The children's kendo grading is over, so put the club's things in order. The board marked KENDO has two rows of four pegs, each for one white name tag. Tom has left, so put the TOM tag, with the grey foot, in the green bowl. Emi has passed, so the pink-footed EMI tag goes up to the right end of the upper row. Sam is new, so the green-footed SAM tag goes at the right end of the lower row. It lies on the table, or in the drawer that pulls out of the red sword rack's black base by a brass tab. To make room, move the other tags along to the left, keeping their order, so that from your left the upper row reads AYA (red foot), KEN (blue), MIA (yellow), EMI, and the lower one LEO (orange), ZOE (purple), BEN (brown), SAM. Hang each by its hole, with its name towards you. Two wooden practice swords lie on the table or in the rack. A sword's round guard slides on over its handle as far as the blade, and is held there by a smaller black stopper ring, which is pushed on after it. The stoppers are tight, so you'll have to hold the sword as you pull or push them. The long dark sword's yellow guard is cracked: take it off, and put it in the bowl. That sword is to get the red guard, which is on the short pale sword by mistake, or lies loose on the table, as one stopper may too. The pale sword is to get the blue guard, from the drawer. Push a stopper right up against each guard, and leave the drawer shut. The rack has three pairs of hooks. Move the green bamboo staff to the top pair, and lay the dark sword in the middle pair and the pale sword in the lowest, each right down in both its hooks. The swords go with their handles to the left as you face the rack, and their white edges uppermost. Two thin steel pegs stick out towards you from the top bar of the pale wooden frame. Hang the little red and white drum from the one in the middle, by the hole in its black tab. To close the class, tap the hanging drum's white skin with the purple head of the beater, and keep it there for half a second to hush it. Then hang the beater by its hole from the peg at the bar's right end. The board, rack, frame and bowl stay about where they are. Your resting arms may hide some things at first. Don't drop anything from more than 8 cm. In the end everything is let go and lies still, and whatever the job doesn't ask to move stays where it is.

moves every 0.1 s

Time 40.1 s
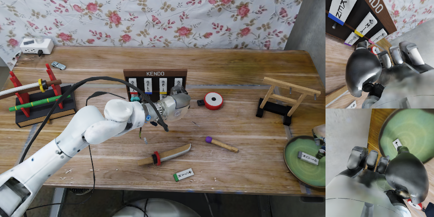C555 R635696345508600497465500406039e616627228 L511674384501538593600495500035e407647285

L482530503500500502500
L483528503499500503500
L486523502
L492512501
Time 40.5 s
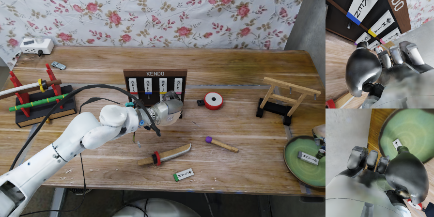C555 R635696345508600497465500406039e616627228 L505683386501538593600497500035e404647282

L494511500500500501500
L495510500
L493511501
L494510501500499501500
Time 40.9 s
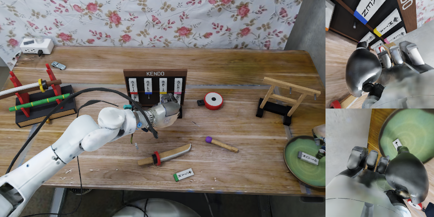C555 R635696345508600497465500406039e616627228 L502687386500537593600498500035e403647281

L495508501
L496508500e496497501
L495508500500500501500e496496501
L494507501
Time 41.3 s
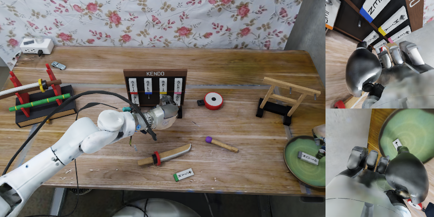C555 R635696345508600497465500406039e616627228 L501690386500537593600499501035e402647281

L497503502
hold
hold
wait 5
L500500508
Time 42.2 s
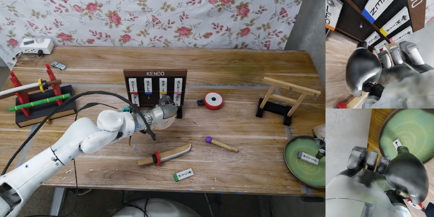C555 R635696345508600497465500406039e616627228 L500691387499537593600500501035e402647281

L500501516501500501500
L499501521
L501500520502499500500
L501500513
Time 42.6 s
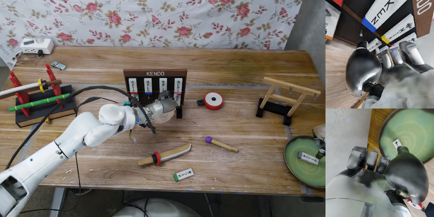C555 R635696345508600497465500406039e616627228 L499691394498535594600501502035e405646284

L502500504
hold
L501500500500500500472
L501500500500500500472
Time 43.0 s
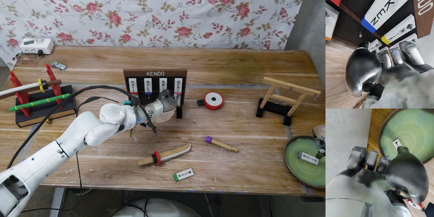C555 R635696345508600497465500406039e616627228 L500691395498535594600501502023e405646285

L501500499500500500489
L501500499500500500489
L501500499500500500489
L501499496
L500499493
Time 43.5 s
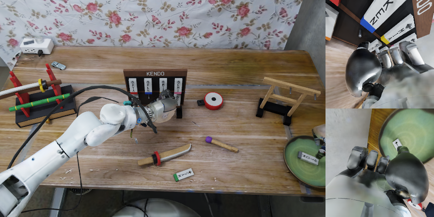C555 R635696345508600497465500406039e616627228 L500691394498535594600501502023e405646284

L500499491
L499500490
L499499489
L498499489
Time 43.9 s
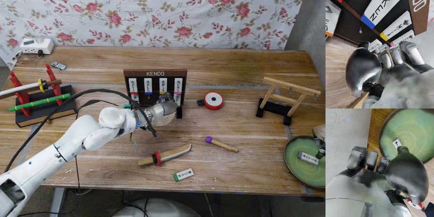C555 R635696345508600497465500406039e616627228 L500691390498535594600501502023e404647282

L497499491
L496500494
L496500494
L497500493
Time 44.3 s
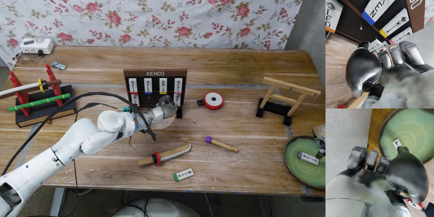C555 R635696345508600497465500406039e616627228 L500690387498535594600501501023e402647281

L497500496
L497500499
L498499501
L498499501
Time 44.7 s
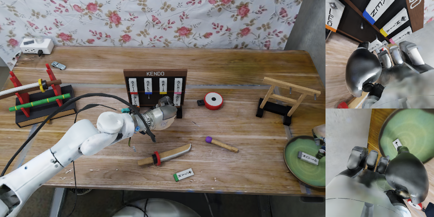C555 R635696345508600497465500406039e616627228 L499690387498535594600501502023e401647280

hold
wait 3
L490500500499500500490
L481500501
L478500502
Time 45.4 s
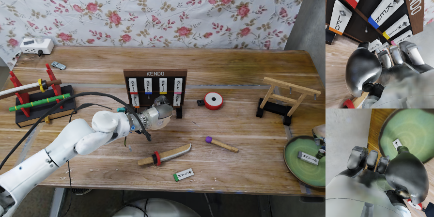C555 R635696345508600497465500406039e616627228 L495690387498536593600501502023e399646279

L486500501
L490500500499500500490
L491500500
L490499501
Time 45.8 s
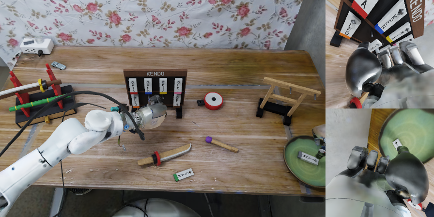C555 R635696345508600497465500406039e616627228 L490690387498536593600501502023e396644278

L491500500499501500490
L492500500
L492500501
L492500501
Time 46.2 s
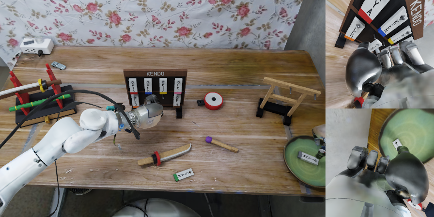C555 R635696345508600497465500406039e616627228 L488690387499537593600500501023e394643277

L494501500
L496500500
hold
hold
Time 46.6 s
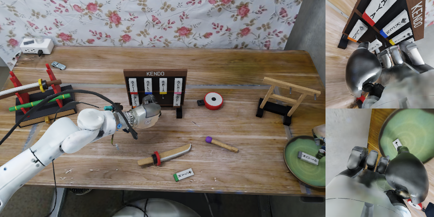C555 R635696345508600497465500406039e616627228 L486690387498537593600501501023e393643277

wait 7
L501501503500500498490
L501501506500501496490
L499503507500501496490
L499503507
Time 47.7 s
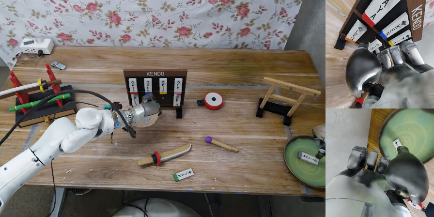C555 R635696345508600497465500406039e616627228 L486690389502537593600496500023e394643277

L499503506
L500501506
L501500506
L501500506
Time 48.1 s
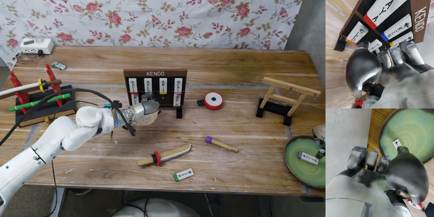C555 R635696345508600497465500406039e616627228 L486691391502537593600496500023e395643278

L501500506
L500500505
L500500502
L500501501
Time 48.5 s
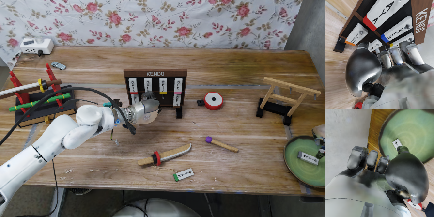C555 R635696345508600497465500406039e616627228 L486691392502537593600496500023e395643278

hold
L500501503
L501501505
L501500507
L501500507
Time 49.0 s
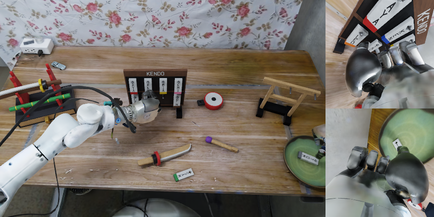C555 R635696345508600497465500406039e616627228 L486691393502537593600496500023e396643279

L500500505
hold
hold
hold
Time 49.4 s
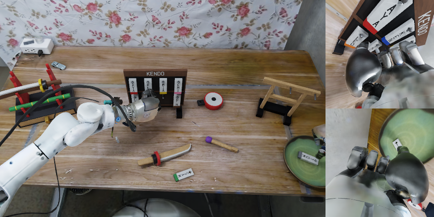C555 R635696345508600497465500406039e616627228 L486691394502537593600496500023e397643280

L501500500500500500518
L501500500500500500518
L500500500500500500512
hold
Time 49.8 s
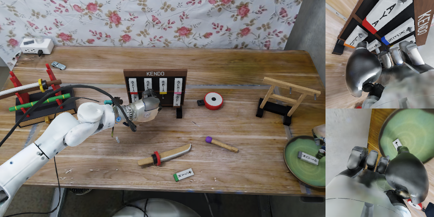C555 R635696345508600497465500406039e616627228 L486691394502537593600496500035e397643280

hold
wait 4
L500499487
L500497474
L507499470
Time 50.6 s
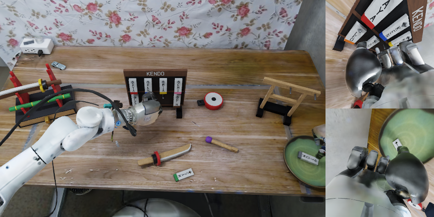C555 R635696345508600497465500406039e616627228 L487690389502537593600496500035e395644277

L512500475499500501500
L522500486
L530500495500500501500
L534500501
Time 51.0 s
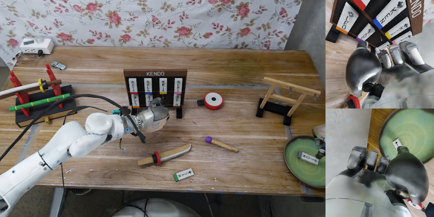C555 R635696345508600497465500406039e616627228 L493691384500537593600498501035e396646276

L535498503500500501500
L522498502
L520497501
L518500502
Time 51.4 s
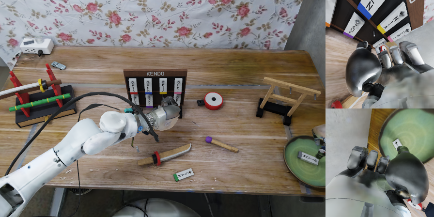C555 R635696345508600497465500406039e616627228 L504690386499537593600499501035e404648281

L521500501500500501500
L514500500
L511499501
L509500502
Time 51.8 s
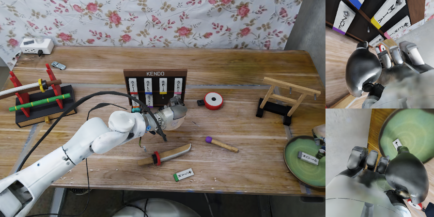C555 R635696345508600497465500406039e616627228 L509691386499537593600500501035e408649283

L510500501
L510499501
L509500501
L508500501500499501500
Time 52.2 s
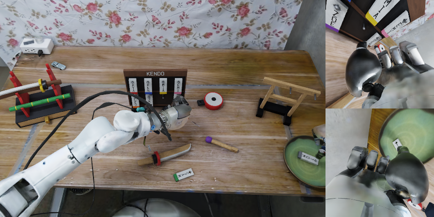C555 R635696345508600497465500406039e616627228 L512691387499537593600500501035e410649285

L508500501
L507499500
L503499500
Le498497503
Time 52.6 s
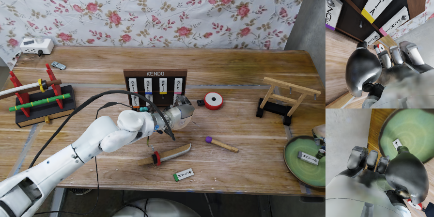C555 R635696345508600497465500406039e616627228 L514690386498537593600500502035e412649285

hold
hold
hold
hold
L499502509
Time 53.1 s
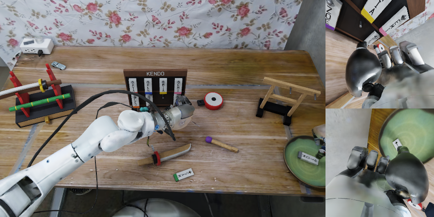C555 R635696345508600497465500406039e616627228 L514690387498537593600500502035e412649286

L499503517
L499502521501500501500
L501501520
L502501512
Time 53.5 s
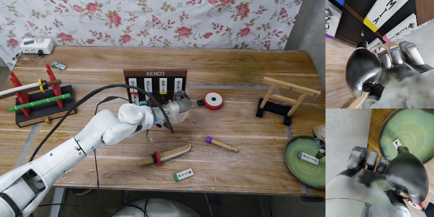C555 R635696345508600497465500406039e616627228 L512692394497537593600502502035e414647289

L502500505
L503499500
L502499499501500500472
L502499499501500500472
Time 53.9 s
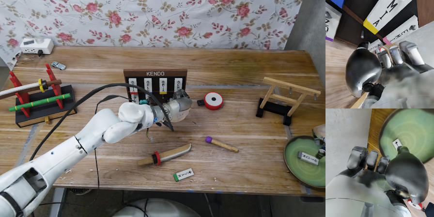C555 R635696345508600497465500406039e616627228 L512692395497536593600502502024e415647290

L503499498500500500488
L502499499500500500488
L502499499500500500488
L501499497
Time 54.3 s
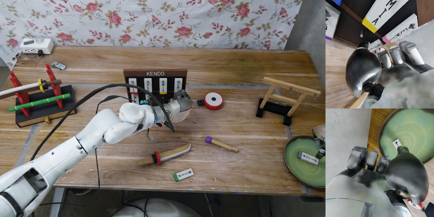C555 R635696345508600497465500406039e616627228 L513692395497536593600502502023e415647290

L500498494
L500499491
L500500489
L499501489
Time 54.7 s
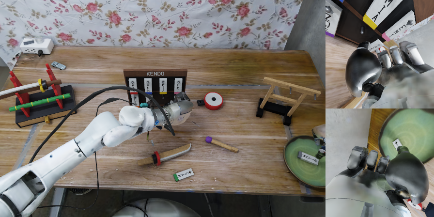C555 R635696345508600497465500406039e616627228 L513692392497536593600502502023e413647288

L498501490
L497501492
L496501494
L497501494
